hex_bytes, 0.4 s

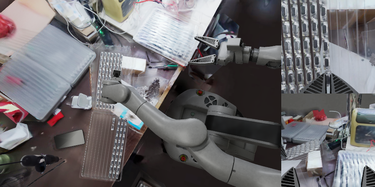R 242 926 420, -90 36 26, 29 4 96, 118. L -124 1100 266, -2 97 23, 99 6 -15, 7. Camera 1153, 0 97 22, 100 0 0

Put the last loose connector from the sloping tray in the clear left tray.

800800800800800800039836800710800800800FFF
